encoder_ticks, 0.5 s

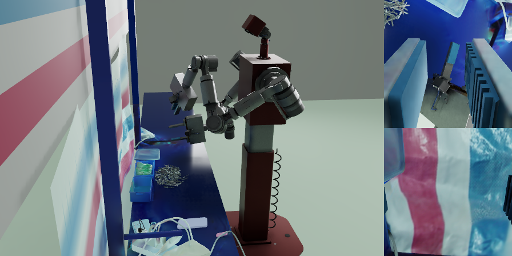R joints 130 -91 -16 85 -39 -97 -165, 434 -92 155, 99 1 -15, 15 -1 99, 63. L joints -146 -93 125 -111 -50 114 -99, 428 107 345, 26 -52 -81, 37 -73 58, 20. Camera 518 1777 866, -9 -93 -34, -100 10 0
3532,1017,1868,3015,1600,947,173,63,389,988,3472,780,1482,3340,924,20

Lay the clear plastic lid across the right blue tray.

done
